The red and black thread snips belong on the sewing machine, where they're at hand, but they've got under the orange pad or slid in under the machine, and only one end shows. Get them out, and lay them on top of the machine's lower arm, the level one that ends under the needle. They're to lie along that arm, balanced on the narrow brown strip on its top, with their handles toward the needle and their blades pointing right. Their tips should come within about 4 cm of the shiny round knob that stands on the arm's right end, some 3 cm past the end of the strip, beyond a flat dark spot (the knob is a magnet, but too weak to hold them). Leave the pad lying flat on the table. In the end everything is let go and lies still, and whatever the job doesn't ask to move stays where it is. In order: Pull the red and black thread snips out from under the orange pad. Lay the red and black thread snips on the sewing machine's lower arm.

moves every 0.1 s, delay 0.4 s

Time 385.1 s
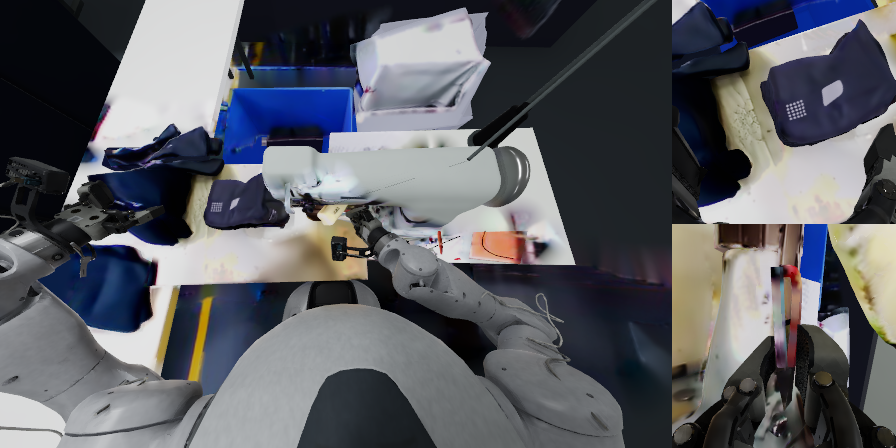C577 R514643293453555569492420559014e613629216 L389613290526556578595500468121e399621181

hold
R501502503501501501490
R502503505
R505508507500502501490
R506508510
R506509507499502501490
R504508505
R502507502
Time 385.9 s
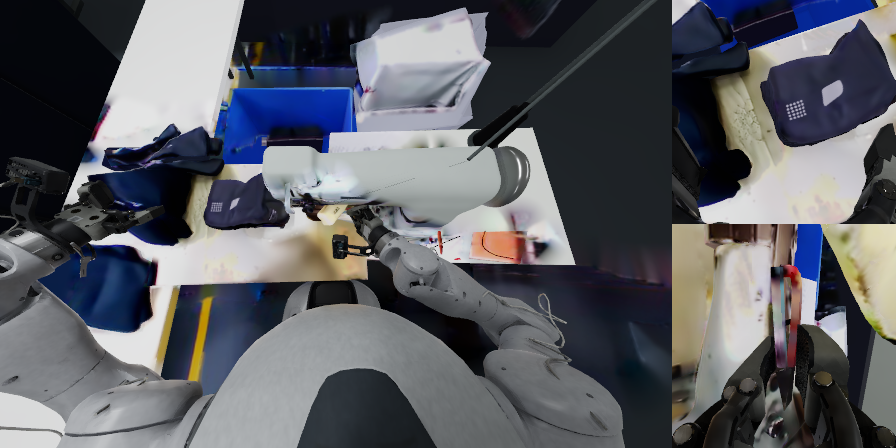C577 R515643294453554570494419558014e613628216 L389613290526556578595500468121e399621181

R502505501
R501503500
R501503500
R500502500
R500502500
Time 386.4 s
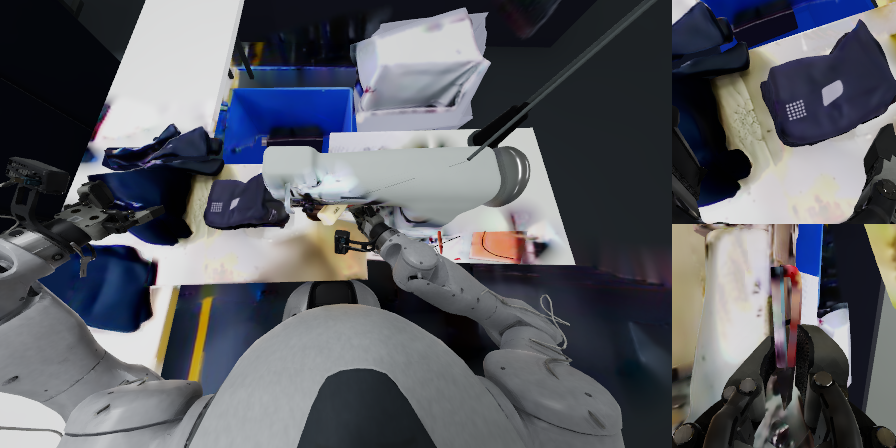C577 R516646297453553571497419559014e614628215 L389613290526556578595500468121e399621181

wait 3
R500500500500500500514
R500499500500500500514
R500499500500500499512
R500501498
R500502498
R500503498
R500502496
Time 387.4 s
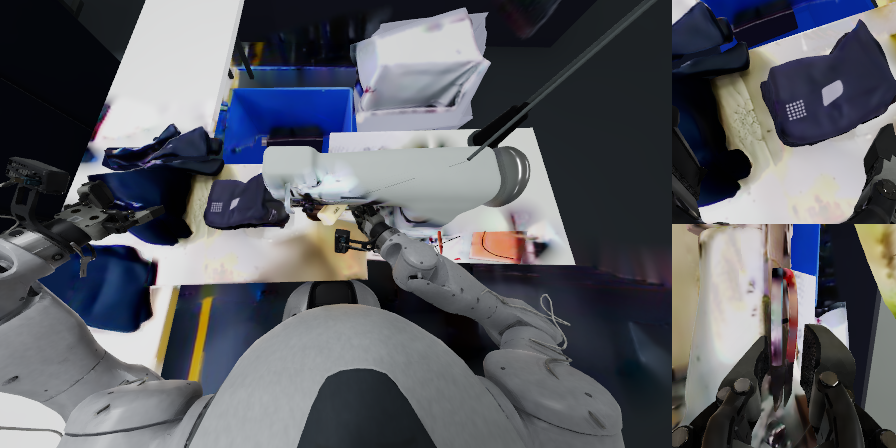C577 R516645298454552572497418558025e614628215 L389613290526556578595500468121e399621181

R499501494
R496499489
R494498486
R489497482499497501500
R486500478497496501500
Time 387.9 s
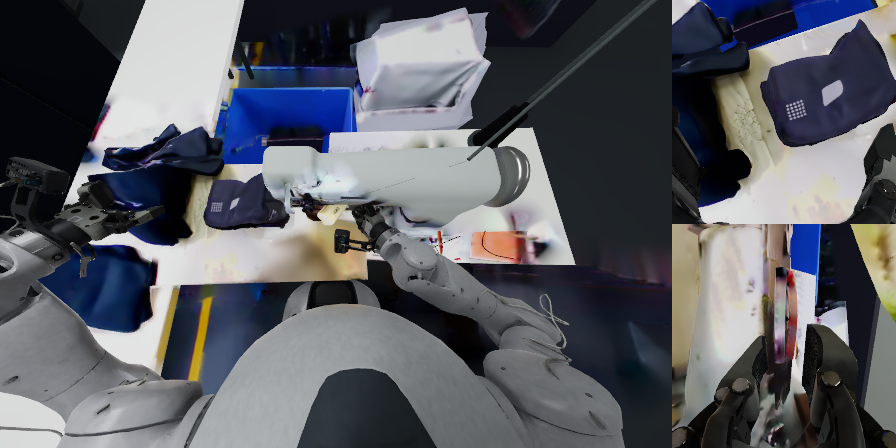C577 R517645297454553571497419558027e614628215 L389613290526556578595500468121e399621181

R485503477496495501500
R483504477496494502500
R487503483497496501500
R491501488498497501500
R495498494
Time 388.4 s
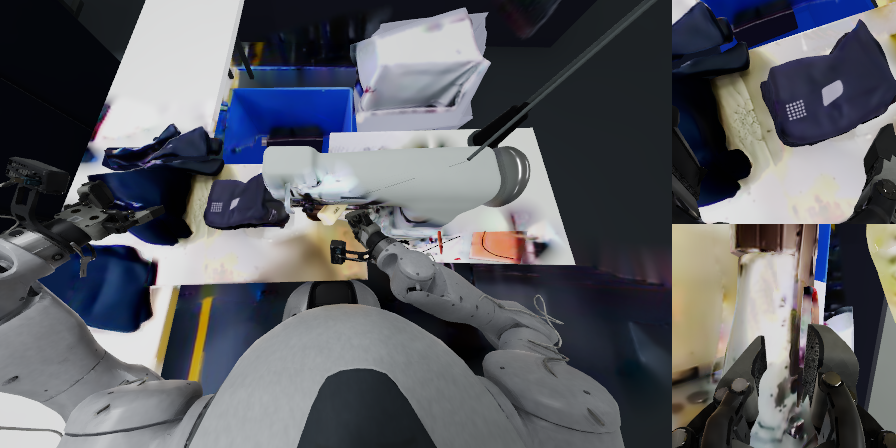C577 R512647288452557567493422562028e613629213 L389613290526556578595500468121e399621181

R498498498
R499498500
R499498500
R499498500
R500498500
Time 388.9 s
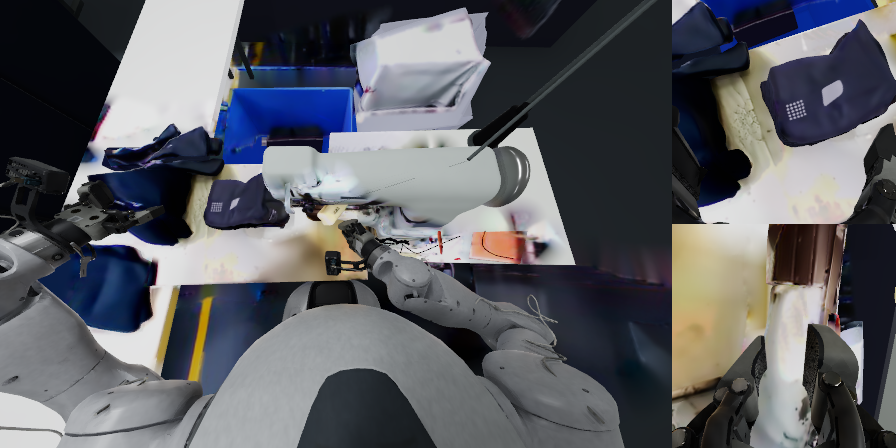C577 R509649283448558563491424564028e612630213 L389613290526556578595500468121e399621181

R500498500
hold
hold
hold
hold
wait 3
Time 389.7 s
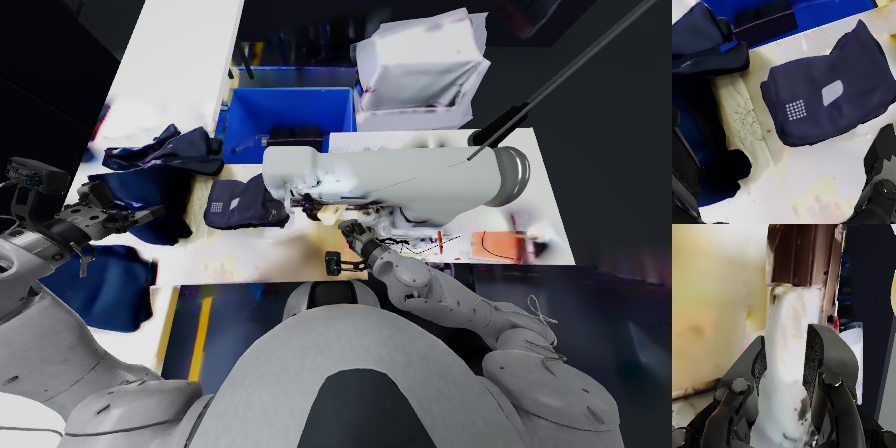C577 R508648283448558562491424564028e612630213 L389613290526556578595500468121e399621181

hold
hold
hold
hold
hold
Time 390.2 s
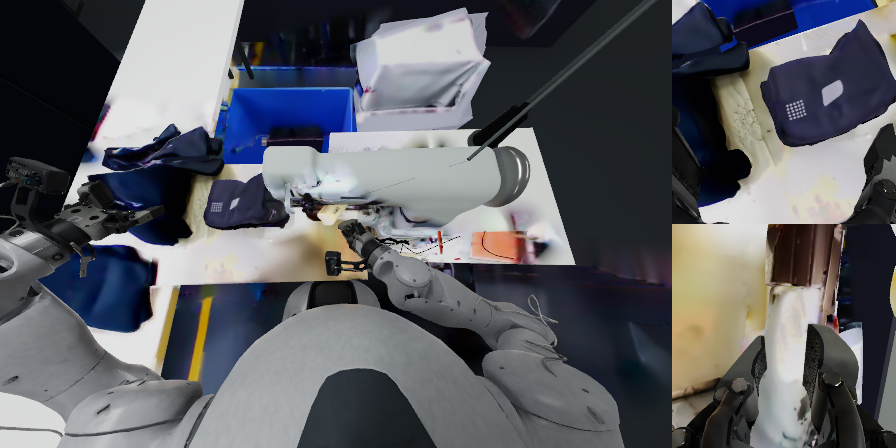C577 R508648283448558562491424564028e612630213 L389613290526556578595500468121e399621181

hold
hold
hold
hold
hold
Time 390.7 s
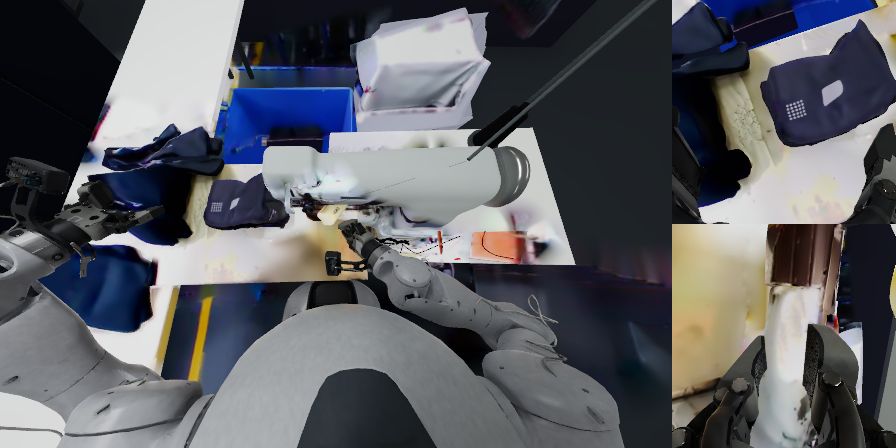C577 R508648283448558562491424564028e612630213 L389613290526556578595500468121e399621181

done
